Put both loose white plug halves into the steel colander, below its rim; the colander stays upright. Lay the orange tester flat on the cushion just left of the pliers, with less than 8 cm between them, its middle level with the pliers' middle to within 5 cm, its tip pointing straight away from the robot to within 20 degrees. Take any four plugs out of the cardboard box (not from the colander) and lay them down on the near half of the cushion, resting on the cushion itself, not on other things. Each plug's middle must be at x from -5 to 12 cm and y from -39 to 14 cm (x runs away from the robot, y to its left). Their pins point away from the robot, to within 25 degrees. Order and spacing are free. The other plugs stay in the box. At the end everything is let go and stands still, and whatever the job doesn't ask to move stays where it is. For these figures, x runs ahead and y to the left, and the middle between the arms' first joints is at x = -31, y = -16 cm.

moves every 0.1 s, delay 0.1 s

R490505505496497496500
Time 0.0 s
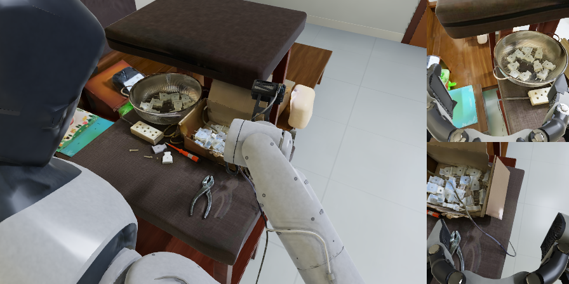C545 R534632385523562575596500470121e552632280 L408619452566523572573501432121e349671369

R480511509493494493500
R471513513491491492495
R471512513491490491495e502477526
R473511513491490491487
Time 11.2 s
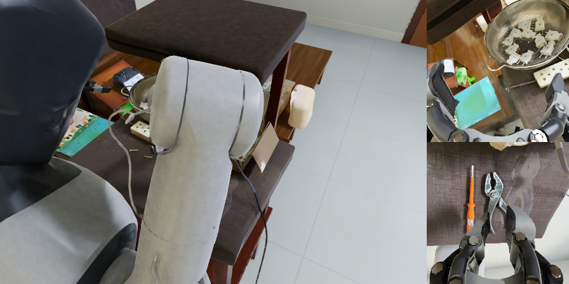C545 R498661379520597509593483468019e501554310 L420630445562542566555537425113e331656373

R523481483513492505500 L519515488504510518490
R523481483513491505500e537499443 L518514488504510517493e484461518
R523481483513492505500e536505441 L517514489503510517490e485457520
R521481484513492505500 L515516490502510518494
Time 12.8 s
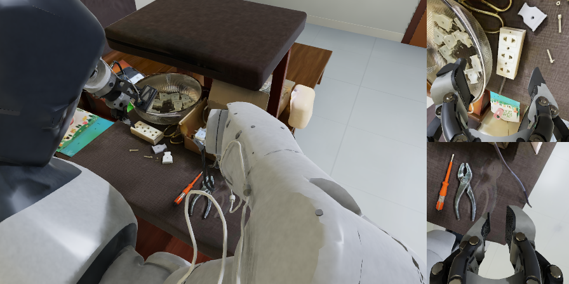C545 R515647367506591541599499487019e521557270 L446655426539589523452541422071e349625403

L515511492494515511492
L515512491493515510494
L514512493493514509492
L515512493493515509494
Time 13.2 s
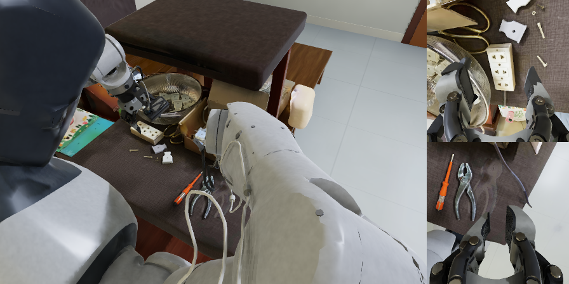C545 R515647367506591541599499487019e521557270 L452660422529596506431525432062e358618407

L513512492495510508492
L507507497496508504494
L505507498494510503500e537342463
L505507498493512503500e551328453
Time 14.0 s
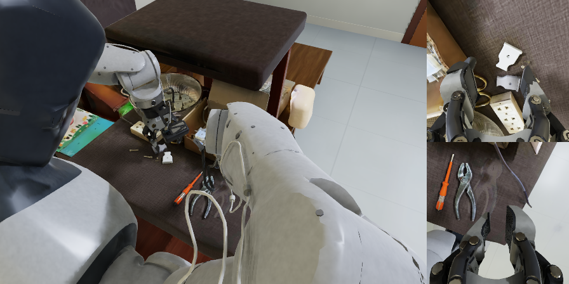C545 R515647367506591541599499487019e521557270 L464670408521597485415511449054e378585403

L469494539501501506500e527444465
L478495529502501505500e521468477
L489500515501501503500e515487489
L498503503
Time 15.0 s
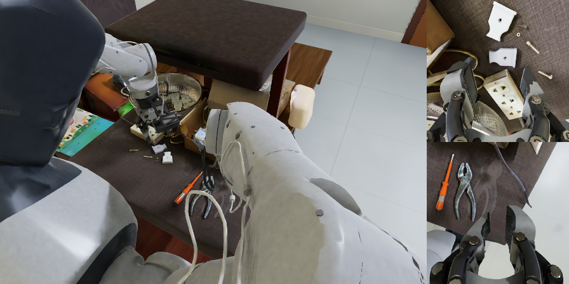C545 R515647367506591541599499487019e521557270 L457671418515598485413506452054e388570395

L499523498
L499522497500501501500e516501497
L499517497e518497493
L497512498
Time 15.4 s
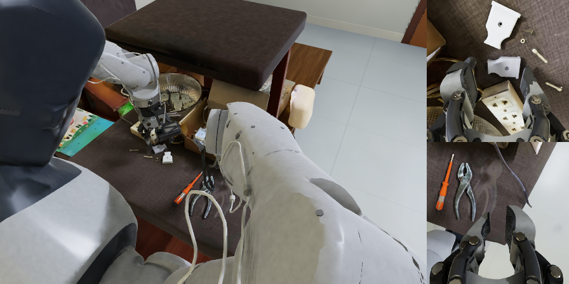C545 R515647367506591541599499487019e521557270 L457679417514598484412505453054e391572395

L498506500501500500474
L499503499500500500474
L499501498499500501483e511495492
L499501499499500500488e514493490
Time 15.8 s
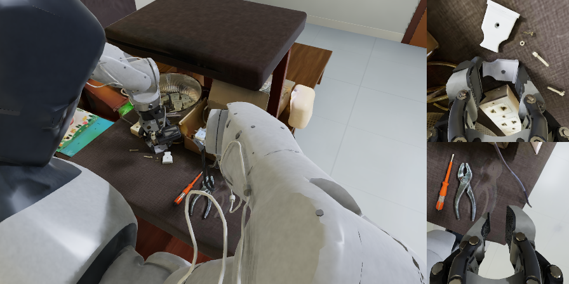C545 R515647367506591541599499487019e521557270 L457681417515598484412505452040e394570393

L497485502502499501488
L496470503504498500488
L499459507509494497490
L497459511513491496490
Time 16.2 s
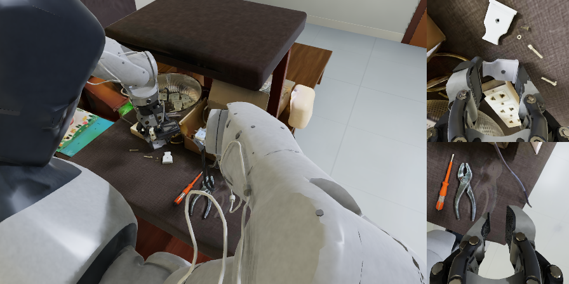C545 R515647367506591541599499487019e521557270 L456672419516598491414509449040e394564387

L494462518514490496490
L493466524513489495490
L493473527511490495490
L493478526509491495490
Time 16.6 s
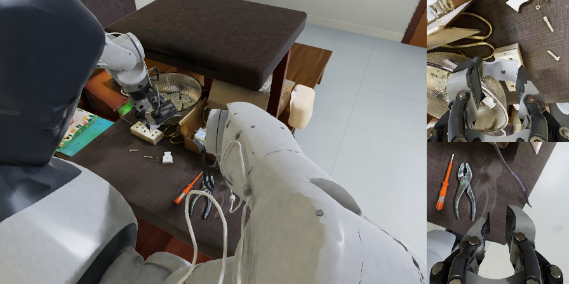C545 R515647367506591541599499487019e521557270 L454658428522597512424525440040e389554379

L494480525507492494490
L494480525505492494490
L496487515503495496490
L499494507502498498490
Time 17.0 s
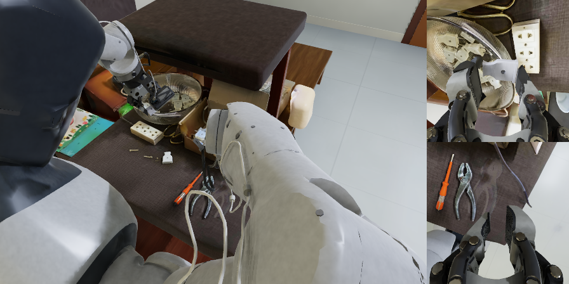C545 R515647367506591541599499487020e521557270 L452652436526594521431534436040e386552376

L500498501
hold
L500498501
L500498501
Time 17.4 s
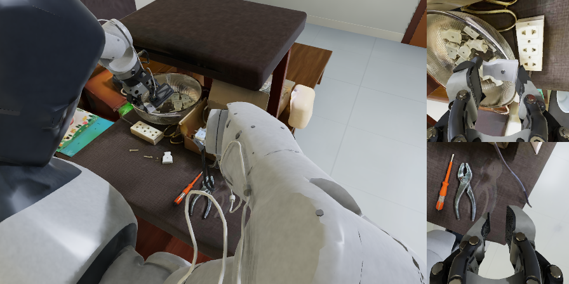C545 R515647367506591541599499487020e521557270 L452652436527594522432534435040e386552376

L501499501
hold
hold
hold
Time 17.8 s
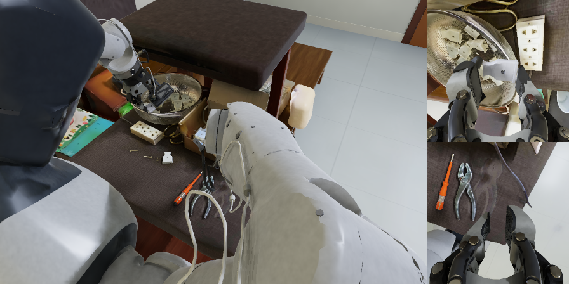C545 R515647367506591541599499487020e521557270 L452652436527594522432535435040e385552376

L499494511501497496490
L497488522501494493490
L496491530501493492490
L498497532500493492490
L499507529498494493490
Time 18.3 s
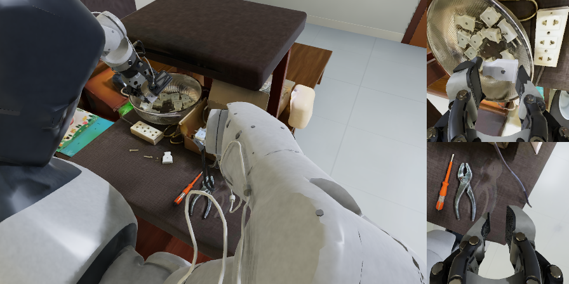C545 R515647367506591541599499487020e521557270 L452648447535590526442542431040e383554379

L501511529498494492490
L501515528497494492490e492521525
L501516528496494492490e492523526
L504519524495494492490
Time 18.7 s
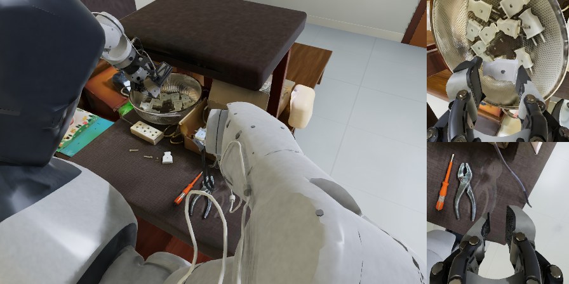C545 R515647367506591541599499487020e521557270 L452653458542587526453546425040e381561387

L507522521495494492490
L507526517497497495490
L507529514
L508528510
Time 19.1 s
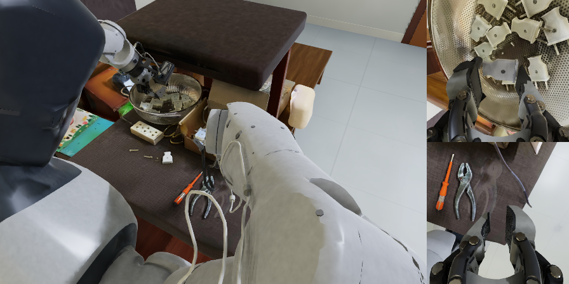C545 R515647367506591541599499487020e521557270 L455662466548584525460546421040e383569395

L508524506e505520513
L507519505e502517511
L504511503
L502509503
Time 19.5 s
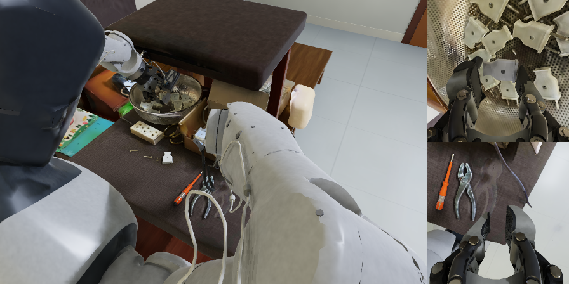C545 R515647367506591541599499487020e521557270 L458669468547585524460545421040e385576399

L502509503
L503510502
L504508501
L503507501
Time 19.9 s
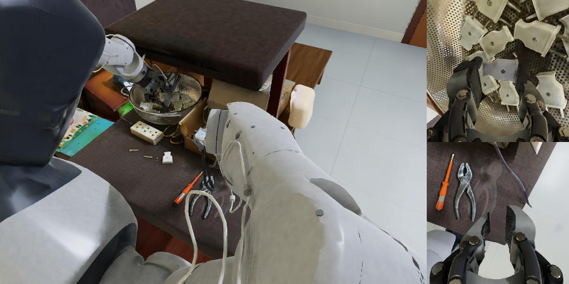C545 R515647367506591541599499487020e521557270 L459672469547585525460546421040e386578400

L503506501
L502506501
L503506501
L502505501
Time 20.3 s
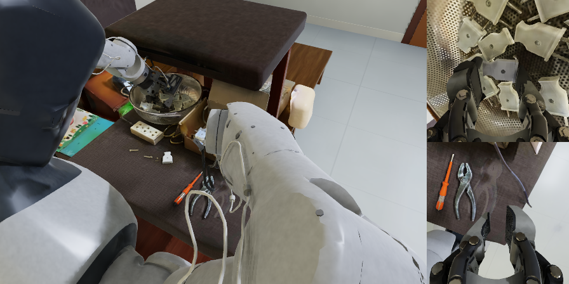C545 R515647367506591541599499487020e521557270 L459674470547585524460546421040e387579401

L500500500
L500500500
L498495499
L498495500
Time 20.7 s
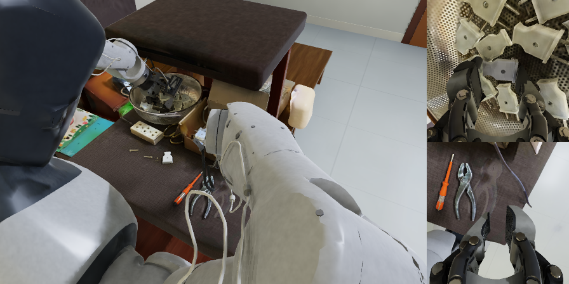C545 R515647367506591541599499487020e521557270 L459674469548584524460546421040e387580401

L498498500e498498499
L498501499
hold
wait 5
L500500500500500500514
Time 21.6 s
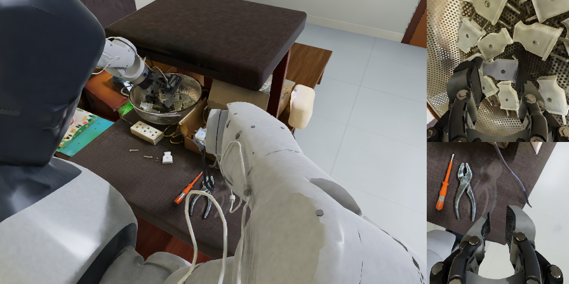C545 R515647367506591541599499487020e521557270 L459674469548584524460546421040e387579400

L499499500500500500514
L499499500500500500511
hold
hold
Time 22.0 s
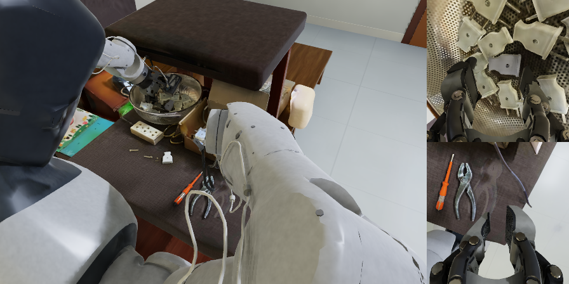C545 R515647367506591541599499487020e521557270 L459673469548584524460546421052e386578400

hold
L494485493
L489470487
L486459483
L485460478
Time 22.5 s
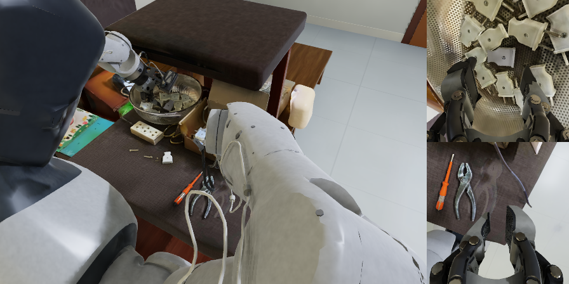C545 R515647367506591541599499487020e521557270 L455664465547585524459545421052e381572397

L487469476498498500500e472479485
L490478476496496501500e477485488
L494485473494494500500
L495488471494493501500
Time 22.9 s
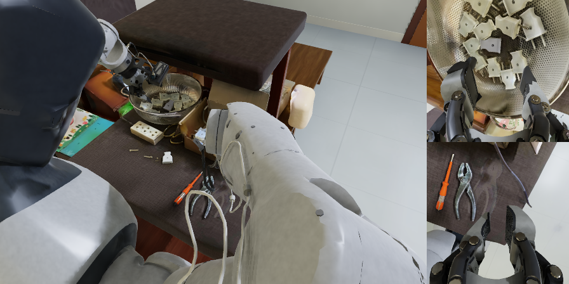C545 R515647367506591541599499487020e521557270 L450655455545587522464540416052e373563390

L496491471493493502500
L498492470494494502500
L502494470494494502500
L505495470494493502500e500491490
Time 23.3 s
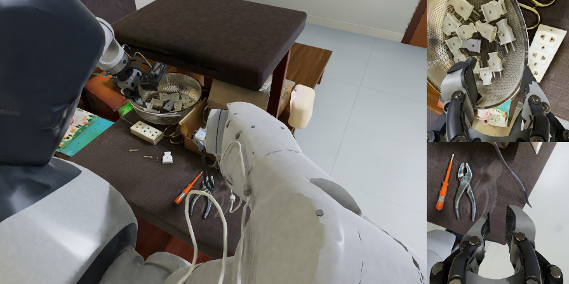C545 R515647367506591541599499487020e521557270 L449653442540590518472530409052e371558385

L509497472495493503500e504493492
L513498471494494502500
L514500471494494502500
L514501472495493503500
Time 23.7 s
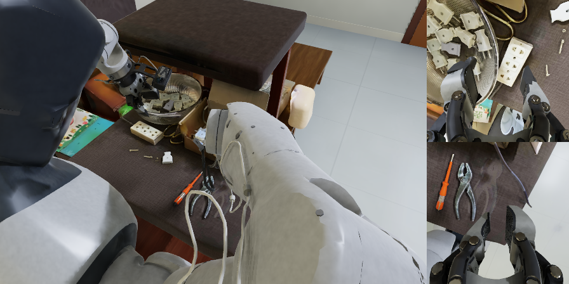C545 R515647367506591541599499487020e521557270 L452652431535593513482521404052e374555382

L514503472495493503500
L513505472495493503500e512498497
L512508473495493503500e511500499
L514510471494494503500
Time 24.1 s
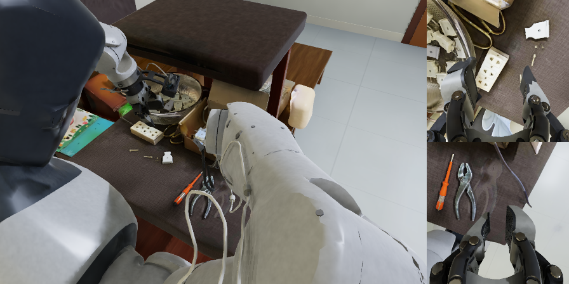C545 R515647367506591541599499487020e521557270 L457654420530595510492513401052e380553379

L513512472494494504500
L512514474495493504500
L507509484497496502500
L505512489497497502500
